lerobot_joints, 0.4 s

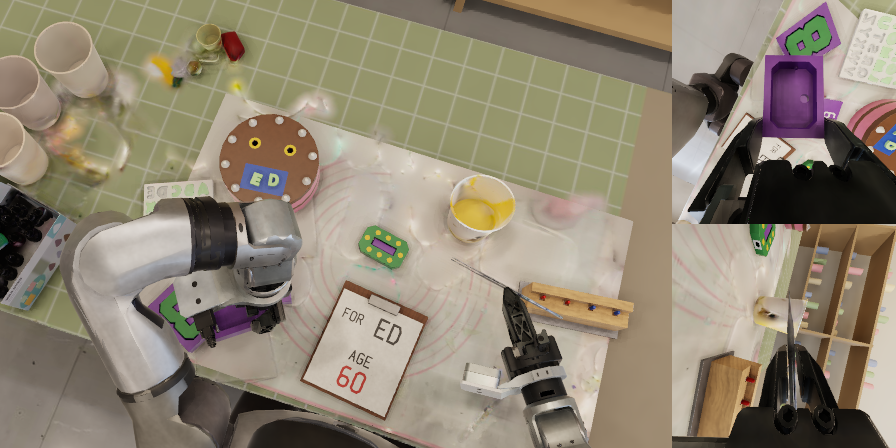R joints -5 -86 45 -30 -32 16 -30, 264 -157 91, 84 50 -19, 7 25 97, 8. L joints -137 59 -119 -22 46 -78 -9, 159 139 109, -14 14 -98, 85 53 -5, 60. Camera 78 9 924, 24 8 -97, 31 -95 0
{"right_j1.pos": -4.5, "right_j2.pos": -86.1, "right_j3.pos": 45.2, "right_j4.pos": -29.8, "right_j5.pos": -32.1, "right_j6.pos": 16.0, "right_j7.pos": -30.2, "right_grip.pos": 10, "left_j1.pos": -136.5, "left_j2.pos": 59.5, "left_j3.pos": -119.1, "left_j4.pos": -22.5, "left_j5.pos": 45.6, "left_j6.pos": -77.8, "left_j7.pos": -8.9, "left_grip.pos": 74}

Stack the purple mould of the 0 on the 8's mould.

{"right_j1.pos": -4.5, "right_j2.pos": -86.1, "right_j3.pos": 45.2, "right_j4.pos": -29.8, "right_j5.pos": -32.1, "right_j6.pos": 16.0, "right_j7.pos": -30.2, "right_grip.pos": 0, "left_j1.pos": -127.5, "left_j2.pos": 47.1, "left_j3.pos": -127.5, "left_j4.pos": -40.0, "left_j5.pos": 50.8, "left_j6.pos": -73.0, "left_j7.pos": -25.8, "left_grip.pos": 24}
